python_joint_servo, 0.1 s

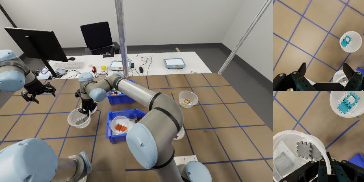R joints 132 -58 70 -102 -74 -3, 390 251 197, -21 21 -96, 67 -68 -29, 7. L joints -60 -78 -100 -89 90 -1, 425 472 348, 4 2 -100, 52 -85 0, 90. Camera -48 -67 901, 67 -4 -74, -6 -100 0
right.servo_j([2.296, -1.012, 1.230, -1.780, -1.284, -0.053])
right.gripper.move(0.007)
left.servo_j([-1.041, -1.360, -1.743, -1.556, 1.573, -0.012])
left.gripper.move(0.090)

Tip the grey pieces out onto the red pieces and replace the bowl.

right.servo_j([2.296, -1.019, 1.215, -1.762, -1.283, -0.053])
